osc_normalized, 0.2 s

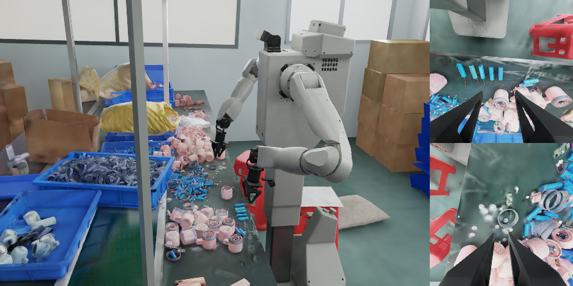R 302 -404 82, 15 5 -99, 90 41 16, 26. L 225 215 113, 16 0 -99, -6 100 -1, 59. Camera 546 1735 947, -10 -93 -34, -99 11 0

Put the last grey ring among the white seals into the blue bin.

[-0.001, -0.006, -0.031, 0.000, 0.000, 0.000, 0.40, 0.000, 0.000, 0.000, 0.000, 0.000, 0.000, -0.33]
